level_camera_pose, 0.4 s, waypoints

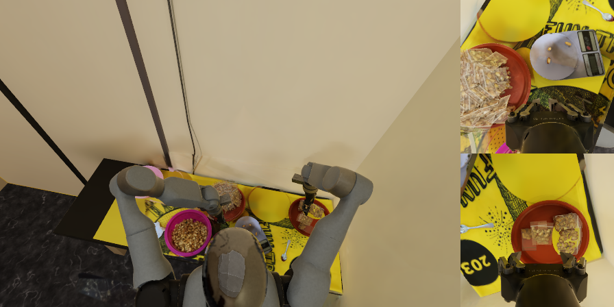R 455 1155 560, 21 97 -14, 55 0 84, 80. L -6 1182 498, 24 97 5, 27 -1 -96, 19. Camera 1304, 2 77 63, 100 -2 0
R614789390521597486555500584080 L499796374524597505527499404019

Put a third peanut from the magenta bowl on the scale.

L466799371513599507548500412019
